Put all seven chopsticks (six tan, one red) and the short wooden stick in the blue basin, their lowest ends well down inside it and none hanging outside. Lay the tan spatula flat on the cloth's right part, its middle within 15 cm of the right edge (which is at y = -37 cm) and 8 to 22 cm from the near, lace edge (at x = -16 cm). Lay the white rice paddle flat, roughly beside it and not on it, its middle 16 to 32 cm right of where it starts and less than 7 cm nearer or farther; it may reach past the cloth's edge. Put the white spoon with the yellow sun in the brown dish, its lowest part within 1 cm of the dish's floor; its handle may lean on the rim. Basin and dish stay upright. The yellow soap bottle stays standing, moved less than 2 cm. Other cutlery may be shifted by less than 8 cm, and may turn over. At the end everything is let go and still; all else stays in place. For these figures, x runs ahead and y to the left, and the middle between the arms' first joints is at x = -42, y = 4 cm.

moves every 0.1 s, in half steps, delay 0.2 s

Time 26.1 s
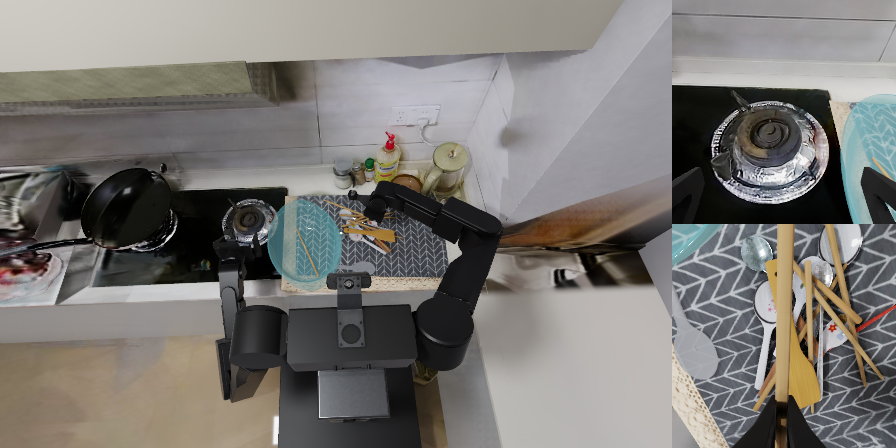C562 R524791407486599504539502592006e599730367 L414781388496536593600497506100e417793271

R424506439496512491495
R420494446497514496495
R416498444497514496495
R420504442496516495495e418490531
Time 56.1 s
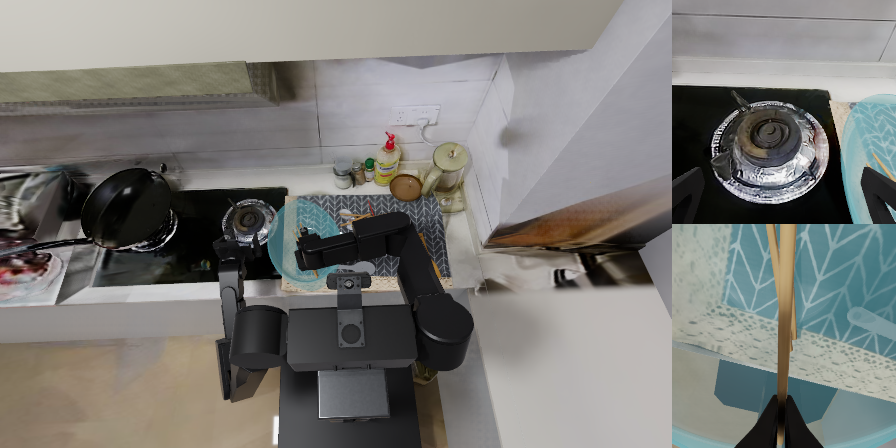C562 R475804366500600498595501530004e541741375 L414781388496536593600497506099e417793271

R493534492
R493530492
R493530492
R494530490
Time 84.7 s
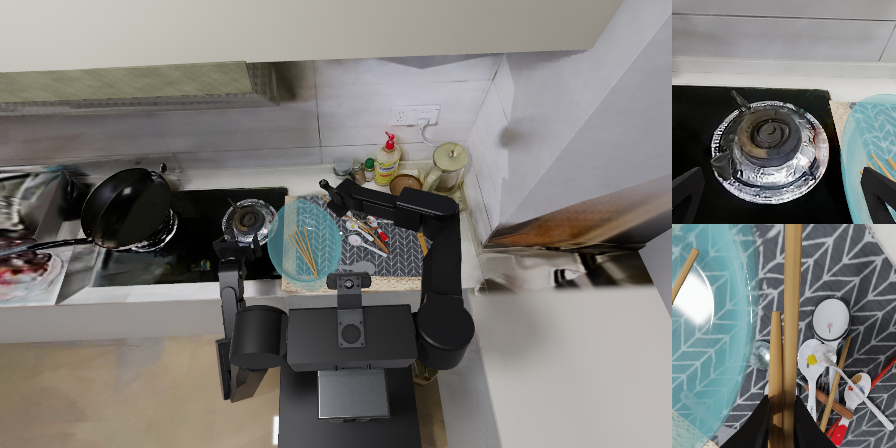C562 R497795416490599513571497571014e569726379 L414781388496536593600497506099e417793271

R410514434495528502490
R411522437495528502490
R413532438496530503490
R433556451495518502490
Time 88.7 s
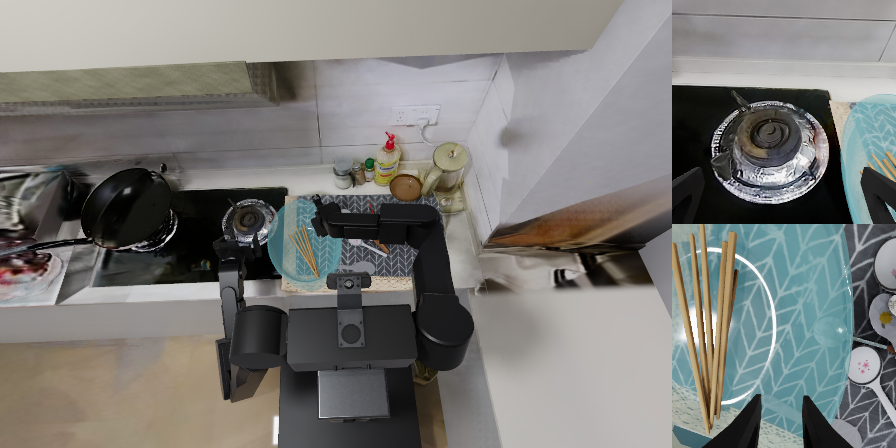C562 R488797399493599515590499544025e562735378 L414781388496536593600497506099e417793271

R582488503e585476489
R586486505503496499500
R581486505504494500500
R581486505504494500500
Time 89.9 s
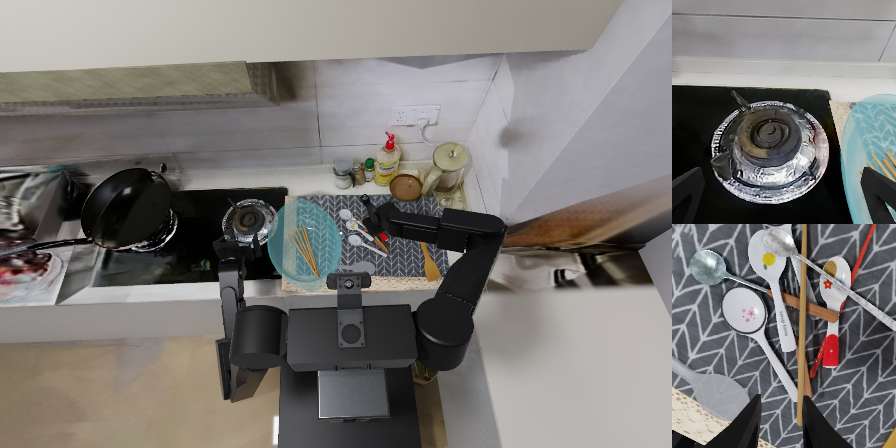C562 R531799401489598518585500553025e602730365 L414781388496536593600497506099e417793271

R508544493
R511528506
R507512508
R504512502
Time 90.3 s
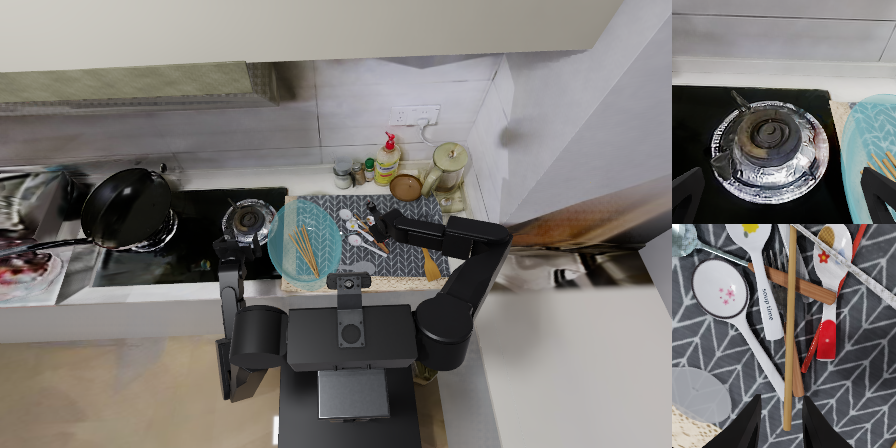C562 R535807399489598517585500553025e606734362 L414781388496536593600497506099e417793271

R500514500
R500518500
R500516500
R502514501
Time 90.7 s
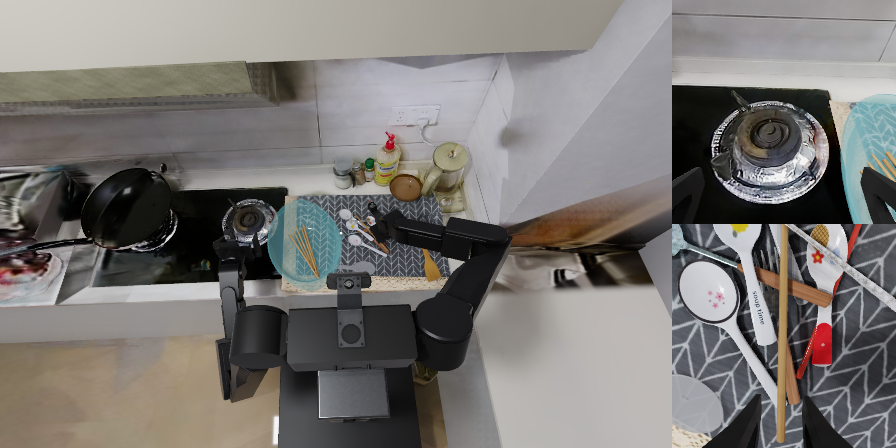C562 R536810400489598518585500553025e606736361 L414781388496536593600497506099e417793271

R502516501
R500514500
R500508500
hold
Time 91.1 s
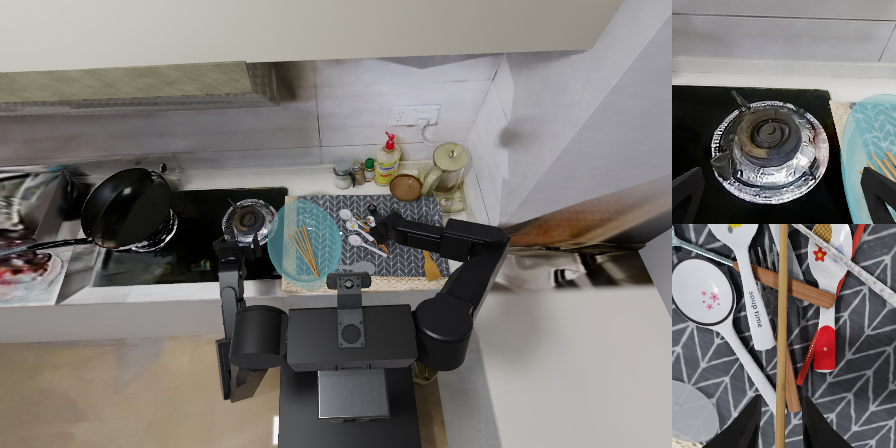C562 R536813400489598518585500553025e605737361 L414781388496536593600497506099e417793271

hold
hold
R500510500
R500518500
R500520496
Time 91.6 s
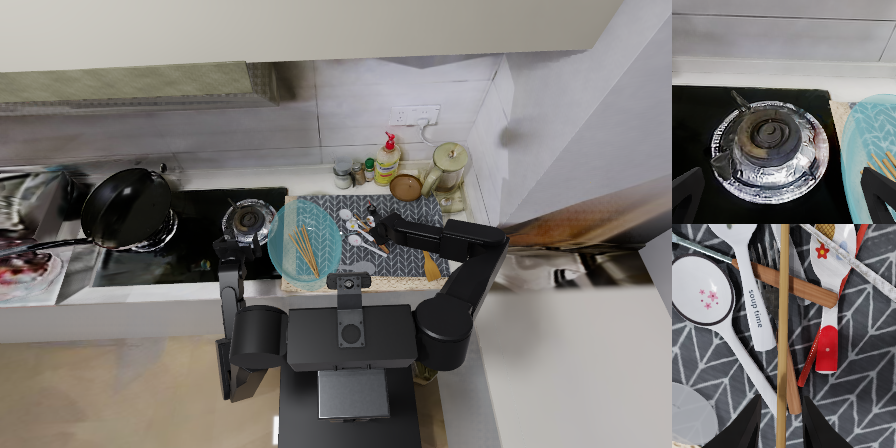C562 R536814400489598518585500553025e605738361 L414781388496536593600497506099e417793271

R500518496
R500516500
R500514500
R501516498
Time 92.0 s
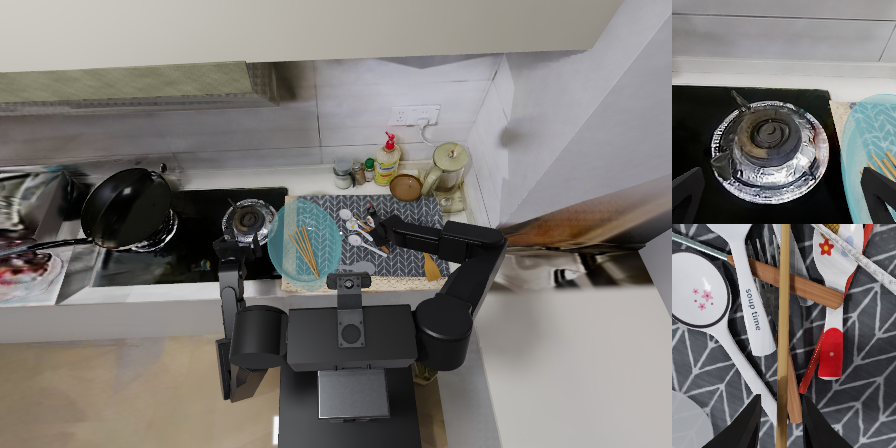C562 R536817400489598518585500553025e604739361 L414781388496536593600497506099e417793271

R498516499
R500514500
R501508498
hold
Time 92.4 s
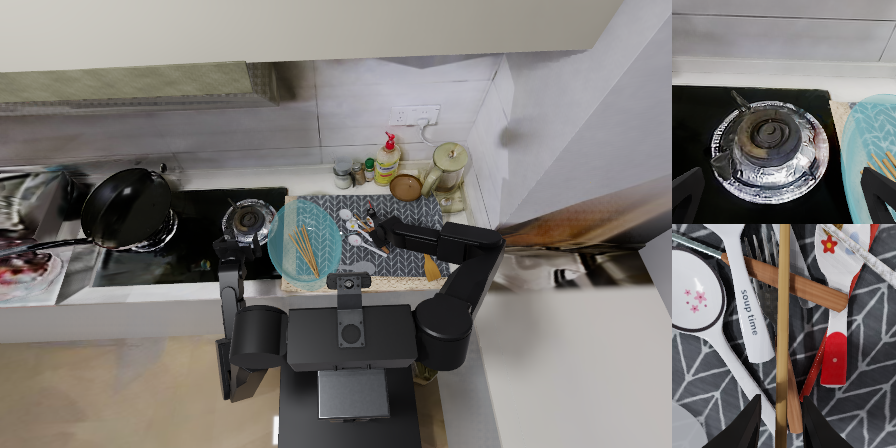C562 R535820400489598518585500553025e603741361 L414781388496536593600497506099e417793271

hold
hold
R500506500
R501510498
R501508498500500500475
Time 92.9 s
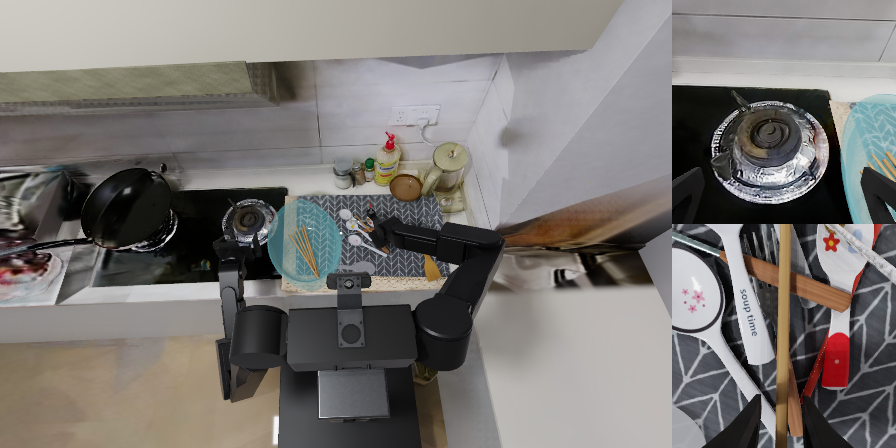C562 R535820400489598518585500553025e603741361 L414781388496536593600497506099e417793271

R499504497500498500475
R498500499500498500489
R499500502500500500495
R499500502500500500495
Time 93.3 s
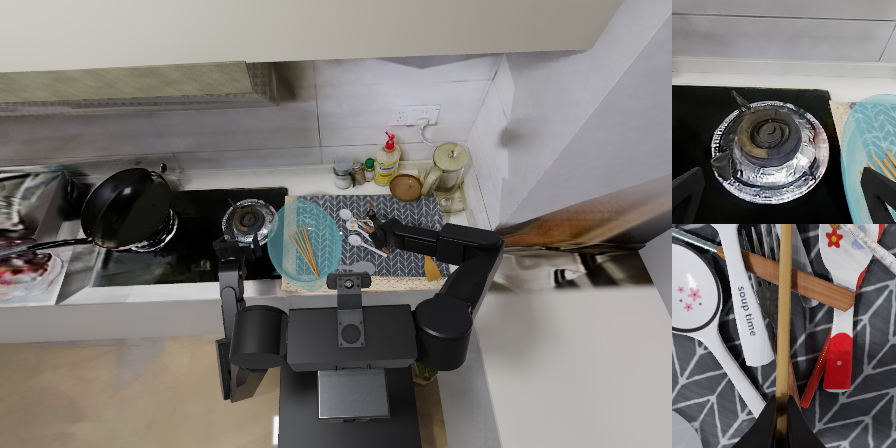C562 R536822400489598518585500553006e603742361 L414781388496536593600497506099e417793271

R499500502500500500495
R504486493495502497495
R508474484489502494495
R511458467488502493495
R516444457488502493495
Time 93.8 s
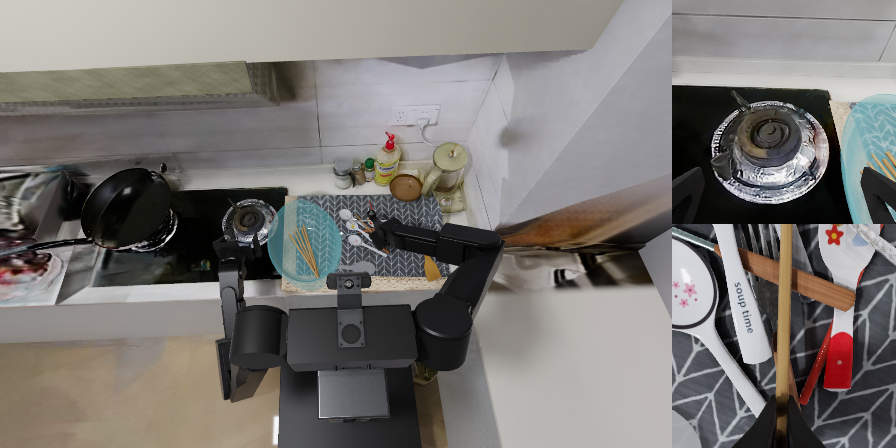C562 R537822399491598515585500552006e603741361 L414781388496536593600497506099e417793271

R512424461492500498495
R515410476
R506386494509500505495
R500370500516498508495
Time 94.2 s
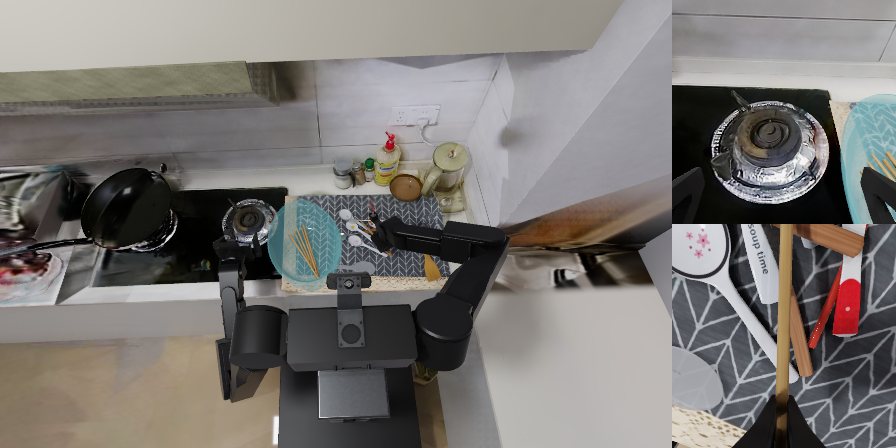C562 R539813391497600506587500550006e606737361 L414781388496536593600497506099e417793271

R496384503517496511495
R499410502513498509495
R502452496506500506495
R502472496
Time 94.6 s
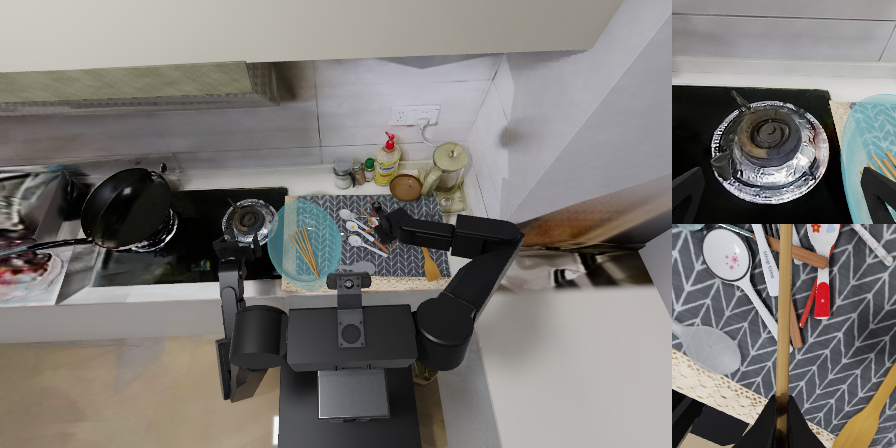C562 R539795391493599513587499550006e610728360 L414781388496536593600497506099e417793271

R504480500
R506482501
R506482501
R506482501
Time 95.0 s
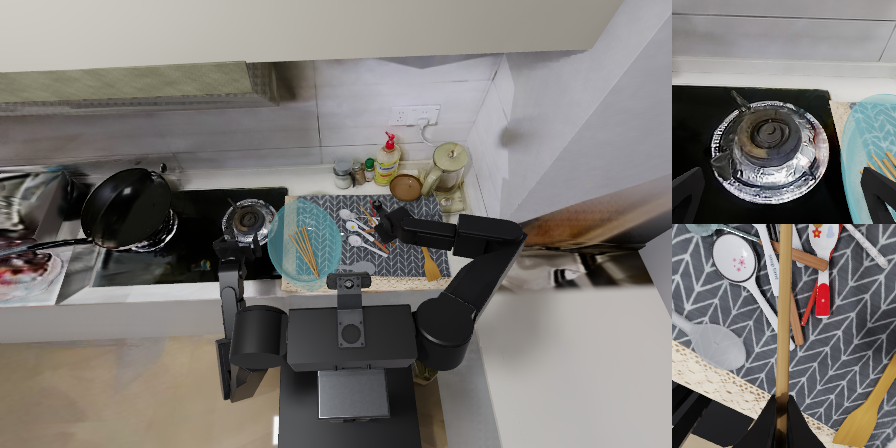C562 R539792390492599514586500550006e612726359 L414781388496536593600497506099e417793271

R504484502
R501492503
hold
hold
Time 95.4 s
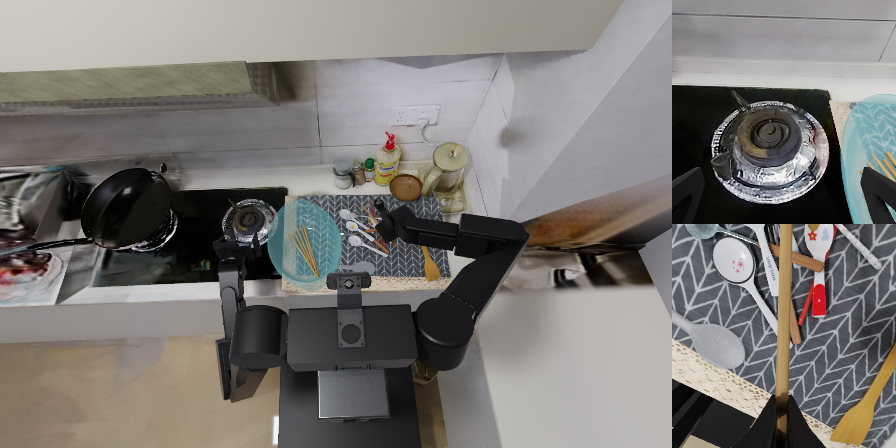C562 R540790390492599515587500550006e612725359 L414781388496536593600497506099e417793271

hold
R471502496502504501495
R441504491504508502495
R437506487
R424510478503494504495
R432514482504504502495
